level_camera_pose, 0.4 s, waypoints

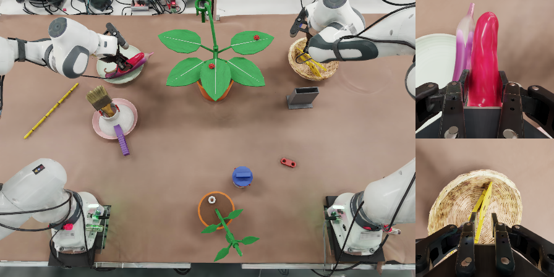R 440 919 773, 17 94 29, 47 -34 82, 24. L -357 924 691, 32 90 31, 61 5 -79, 36. Camera 1053, -1 94 35, 100 1 0
R610730443517594529547466582024 L411731423532590531561505421036

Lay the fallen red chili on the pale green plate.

R610730443517594529547466582023 L394737440533590528550508414000
